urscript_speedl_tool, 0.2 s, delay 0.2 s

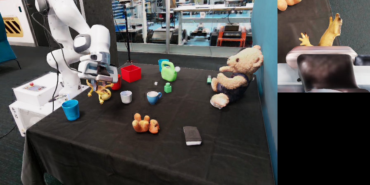R -200 368 764, -7 84 -54, -60 -47 -65, 24. Camera 542, -3 46 89, 100 7 0

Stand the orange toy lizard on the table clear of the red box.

speedl(in_tool([-0.030, -0.058, 0.091, 0.00, -0.01, -0.01]), a=5)
rq_move(212)
